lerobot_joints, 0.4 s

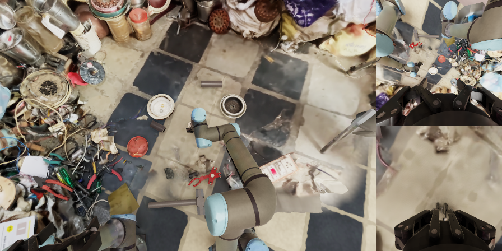R joints 97 -55 92 -128 -91 -1, 638 -98 18, 1 0 -100, -14 99 0, 16. L joints 0 -107 32 -15 -62 -91, 258 225 724, 47 2 -88, -3 100 1, 87. Camera 320 -19 1151, 31 -3 -95, -7 -100 0
{"right_j1.pos": 96.6, "right_j2.pos": -54.8, "right_j3.pos": 91.9, "right_j4.pos": -127.9, "right_j5.pos": -90.6, "right_j6.pos": -0.5, "right_grip.pos": 18, "left_j1.pos": 0.4, "left_j2.pos": -106.6, "left_j3.pos": 31.9, "left_j4.pos": -14.9, "left_j5.pos": -62.0, "left_j6.pos": -90.5, "left_grip.pos": 99}

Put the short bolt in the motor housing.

{"right_j1.pos": 96.6, "right_j2.pos": -54.5, "right_j3.pos": 91.9, "right_j4.pos": -128.1, "right_j5.pos": -90.6, "right_j6.pos": -0.5, "right_grip.pos": 19, "left_j1.pos": 0.4, "left_j2.pos": -106.6, "left_j3.pos": 31.9, "left_j4.pos": -14.9, "left_j5.pos": -62.0, "left_j6.pos": -90.5, "left_grip.pos": 99}
